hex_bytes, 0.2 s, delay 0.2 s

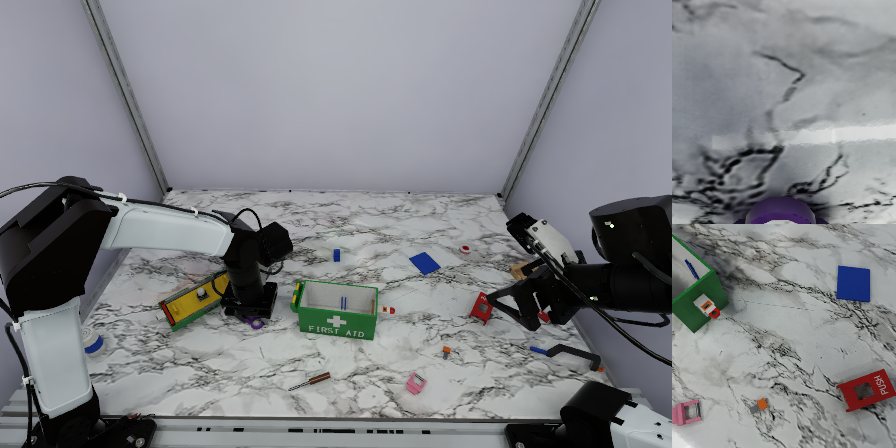R 286 406 335, -43 69 58, 81 1 59, 95. L -167 622 412, 0 100 0, 100 0 -7, 49. Camera 643, 1 65 76, 100 -1 0

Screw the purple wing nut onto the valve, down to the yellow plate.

8008008008008008000008197BF7008037FE734F1A
